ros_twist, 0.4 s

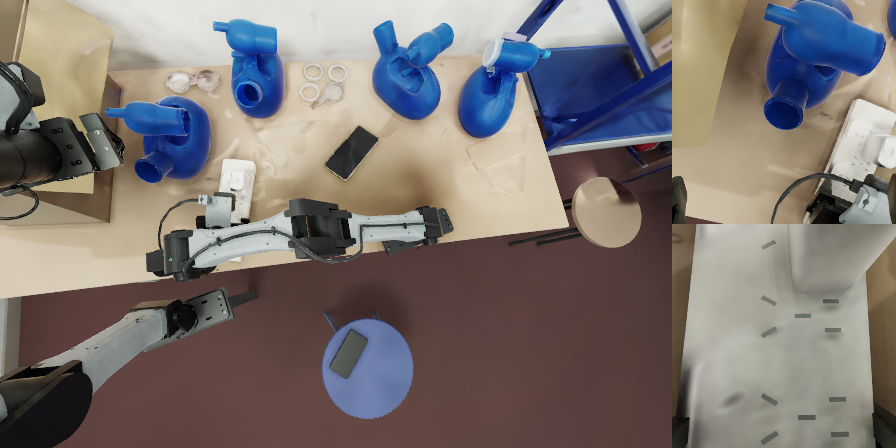R 194 136 21, 55 -25 -80, -39 -92 2, 73. L 275 251 323, 48 -1 -88, -2 -100 1, 98. Camera -12 -6 728, 14 -15 -98, -35 -93 9

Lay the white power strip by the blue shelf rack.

right_twist: {linear: {x: -0.013, y: -0.090, z: 0.042}, angular: {x: -0.01, y: 0.01, z: 0.82}}
right_gripper: {position: 0.032}
left_twist: {linear: {x: 0.000, y: 0.000, z: 0.000}, angular: {x: 0.00, y: 0.00, z: 0.00}}
left_gripper: {position: 0.098}
